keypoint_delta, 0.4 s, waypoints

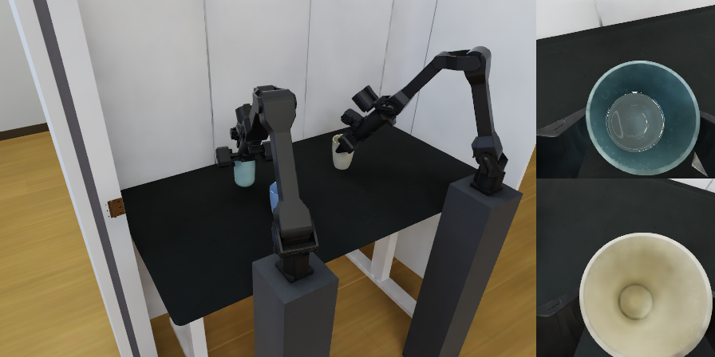R 258 679 1265, -52 78 36, 58 1 82, 72. L -79 686 1168, -18 77 61, 96 1 27, 66. Camera 799, 0 54 84, 100 0 0

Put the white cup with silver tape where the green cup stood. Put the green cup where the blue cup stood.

R500500500504500506496500495 L500511500493500499506500502
